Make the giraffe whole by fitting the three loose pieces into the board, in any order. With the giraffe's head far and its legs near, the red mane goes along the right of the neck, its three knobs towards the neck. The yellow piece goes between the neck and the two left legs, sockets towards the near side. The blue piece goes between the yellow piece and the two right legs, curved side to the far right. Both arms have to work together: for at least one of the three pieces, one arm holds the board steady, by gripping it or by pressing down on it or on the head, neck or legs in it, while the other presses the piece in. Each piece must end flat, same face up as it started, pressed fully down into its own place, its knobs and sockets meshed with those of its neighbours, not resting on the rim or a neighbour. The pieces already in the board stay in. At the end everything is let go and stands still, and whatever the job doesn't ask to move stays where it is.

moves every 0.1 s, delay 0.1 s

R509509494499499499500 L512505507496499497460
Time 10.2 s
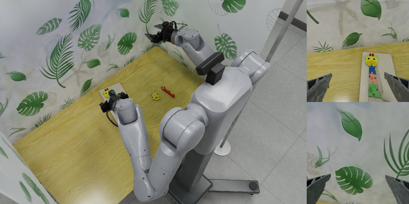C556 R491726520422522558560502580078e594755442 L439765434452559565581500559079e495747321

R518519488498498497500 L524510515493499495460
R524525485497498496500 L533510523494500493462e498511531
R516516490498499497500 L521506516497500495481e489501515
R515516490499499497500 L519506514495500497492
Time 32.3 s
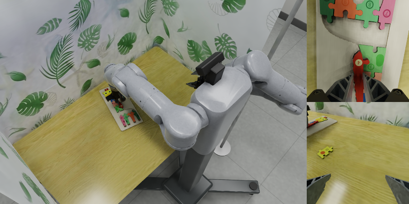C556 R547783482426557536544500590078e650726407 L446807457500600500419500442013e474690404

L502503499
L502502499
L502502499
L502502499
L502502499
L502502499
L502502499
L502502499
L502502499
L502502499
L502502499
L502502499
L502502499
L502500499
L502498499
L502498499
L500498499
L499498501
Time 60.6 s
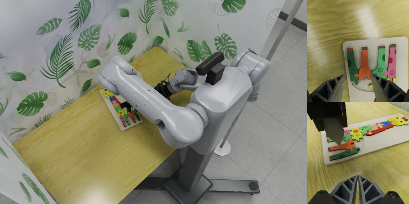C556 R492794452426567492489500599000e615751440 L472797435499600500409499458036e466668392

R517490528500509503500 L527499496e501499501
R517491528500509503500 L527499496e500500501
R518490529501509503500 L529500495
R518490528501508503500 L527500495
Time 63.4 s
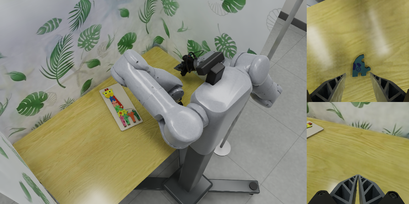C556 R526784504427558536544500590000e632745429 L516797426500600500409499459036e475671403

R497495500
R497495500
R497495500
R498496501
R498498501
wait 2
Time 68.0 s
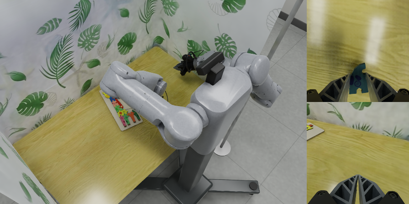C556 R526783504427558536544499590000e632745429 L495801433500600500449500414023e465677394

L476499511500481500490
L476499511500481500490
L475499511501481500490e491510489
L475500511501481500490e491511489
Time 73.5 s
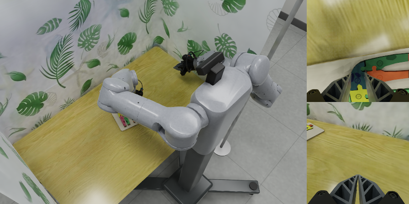C556 R526783504427558536544499590000e632745429 L463807446500600500534500406006e460691387

L498504499
L499505499
L500505500
L500504499
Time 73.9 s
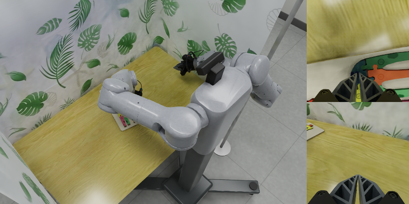C556 R526783504427558536544499590000e632745429 L462808445500600500534500406003e460692387

L500503498
L500502498
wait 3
L500500499
L500499500
R500500500500500501540 L500493500
R500500500500500501540 L500487499
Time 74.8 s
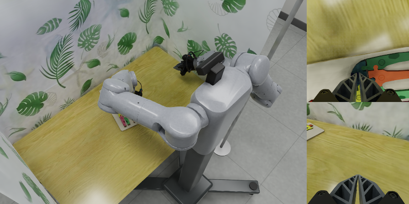C556 R526783504426557536544499590005e632745429 L462808445500600500534500406003e459692387

R501500499499500500540 L499477500500500500540
R501500500500500500540 L500471501501500500540
R500499500500500500534 L500480503501500500540
R500499500500500500519 L502483500501500500540
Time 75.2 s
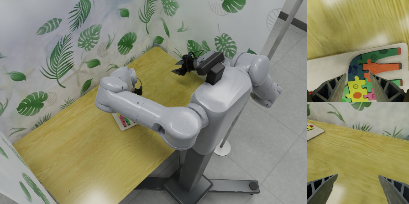C556 R526783504426557536544500590065e632745429 L462801444500600499533499406042e458687385

R500499500500500500506 L504483497501499500530
L503481498501499500514
L501487501
L502490500
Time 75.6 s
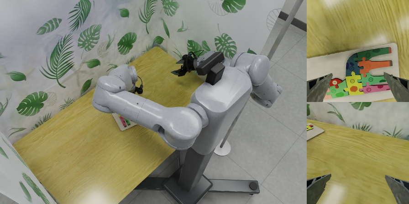C556 R526783504426557536544500590077e632745429 L463795442500600499534499406078e457683382

L503491498
L503490498
L502491499
L502491500
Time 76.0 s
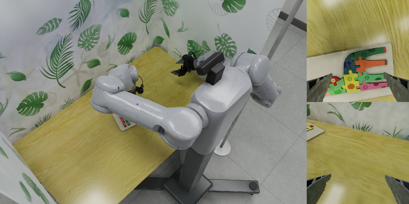C556 R526783504426557536544500590077e632745429 L464793440500600499534499406078e456681381

L502492499
L502492499
L502494501
L501495502
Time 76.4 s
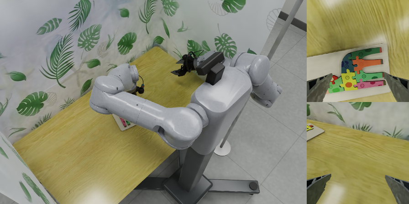C556 R526783504426557536544500590077e632745429 L465791439500600499534499406078e456679379

L500497503
L500497503
L500497503
L500497503
L499498502
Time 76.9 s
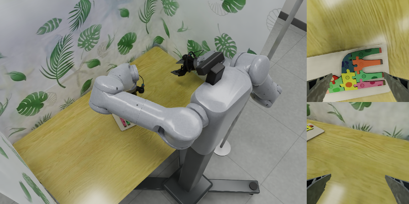C556 R526783504426557536544500590077e632745429 L465790439500600500534500406078e456679379

hold
hold
hold
hold
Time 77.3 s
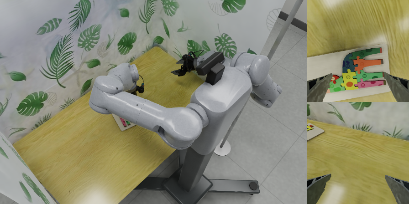C556 R526783504426557536544500590077e632745429 L465790440500600500534500406078e456679379

hold
hold
hold
hold
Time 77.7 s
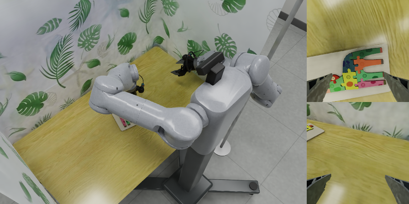C556 R526783504426557536544500590077e632745429 L465790440500600500534500406078e456679379

hold
hold
hold
hold
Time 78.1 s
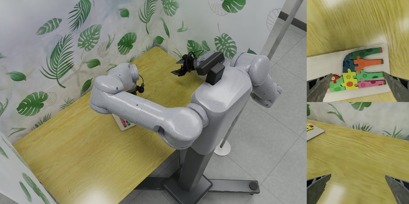C556 R526783504426557536544500590077e632745429 L465790440500600500534500406078e456679379

done
